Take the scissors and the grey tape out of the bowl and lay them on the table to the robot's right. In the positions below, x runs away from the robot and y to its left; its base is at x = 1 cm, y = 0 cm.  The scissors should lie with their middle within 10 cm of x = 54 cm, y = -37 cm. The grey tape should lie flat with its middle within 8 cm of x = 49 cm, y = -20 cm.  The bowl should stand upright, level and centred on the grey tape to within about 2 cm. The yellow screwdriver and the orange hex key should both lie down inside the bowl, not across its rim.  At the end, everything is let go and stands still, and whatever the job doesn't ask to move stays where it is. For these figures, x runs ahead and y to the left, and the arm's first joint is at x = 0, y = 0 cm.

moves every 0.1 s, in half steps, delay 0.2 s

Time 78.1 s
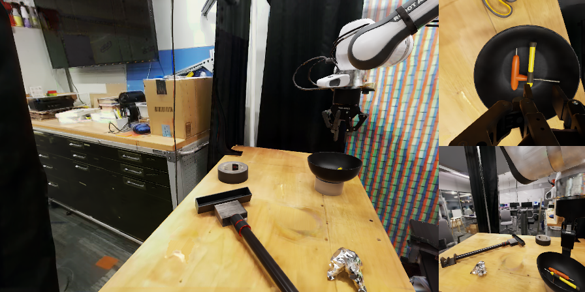C519 R598558425500600500571500430028e660445334

done
